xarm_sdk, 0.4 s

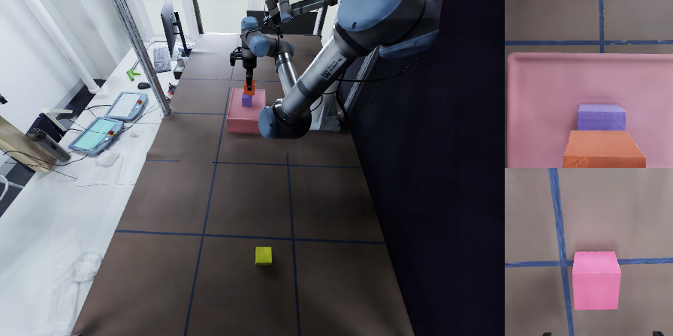R 197 -850 135, -44 1 -90, -3 -100 0, 87. L 432 13 230, 0 0 -100, -2 -100 0, 54. Camera 380 1057 921, 2 -57 -82, -100 -4 0
right.set_servo_cartesian([197.4, -850.1, 134.7, 179.7, 25.9, -1.6])
right.set_gripper_position(847)
left.set_servo_cartesian([431.7, 13.3, 229.9, 179.9, -0.1, -0.9])
left.set_gripper_position(524)

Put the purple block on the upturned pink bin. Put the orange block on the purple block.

right.set_servo_cartesian([190.8, -857.9, 132.9, 179.6, 26.2, -1.7])
left.set_servo_cartesian([431.7, 13.4, 229.8, 179.9, -0.1, -0.9])
left.set_gripper_position(141)
